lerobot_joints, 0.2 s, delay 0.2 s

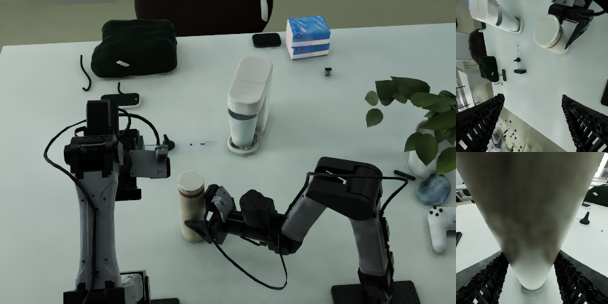R joints 63 109 34 63 0 2, 213 132 88, 45 86 -22, 88 -47 -2, 64. L joints 0 56 86 -86 10 91, 190 255 304, 55 -16 -82, -83 1 -56, 94. Camera -509 113 1123, 66 -6 -75, -8 -100 0
{"right_j1.pos": 63.4, "right_j2.pos": 109.0, "right_j3.pos": 33.8, "right_j4.pos": 62.6, "right_j5.pos": 0.3, "right_j6.pos": 1.7, "right_grip.pos": 68, "left_j1.pos": 0.4, "left_j2.pos": 56.1, "left_j3.pos": 85.6, "left_j4.pos": -85.7, "left_j5.pos": 9.8, "left_j6.pos": 90.6, "left_grip.pos": 100}

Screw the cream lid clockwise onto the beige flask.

{"right_j1.pos": 63.9, "right_j2.pos": 109.0, "right_j3.pos": 33.9, "right_j4.pos": 62.1, "right_j5.pos": 2.8, "right_j6.pos": 2.3, "right_grip.pos": 100, "left_j1.pos": 0.4, "left_j2.pos": 56.1, "left_j3.pos": 85.6, "left_j4.pos": -85.7, "left_j5.pos": 9.8, "left_j6.pos": 90.6, "left_grip.pos": 100}
